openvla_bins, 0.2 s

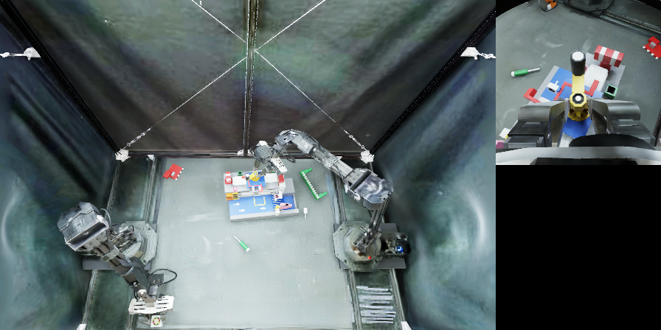R 35 33 1113, -62 64 45, -53 -77 36, 18. L -338 580 1042, 1 82 57, -100 5 -5, 37. Camera 1219, 3 -43 -90

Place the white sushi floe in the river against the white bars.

128 128 127 128 128 128 0 128 128 128 128 128 128 0
